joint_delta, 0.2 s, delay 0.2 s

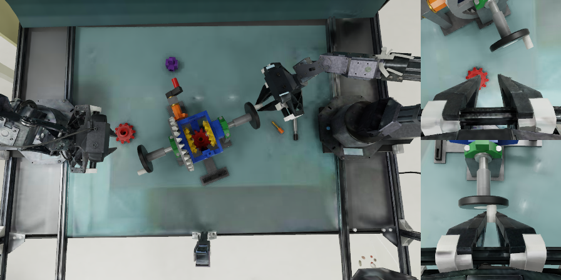R joints -27 -19 52 46 39 -81, 47 -166 122, -22 56 -80, 93 37 0, 12. L joints -25 -34 50 18 54 -31, -59 228 165, 6 -42 -90, -100 4 -9, 26. Camera -161 -10 797, 16 -2 -99, -2 -100 2

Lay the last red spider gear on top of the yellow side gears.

R500500500500500500498 L542483508466501386501
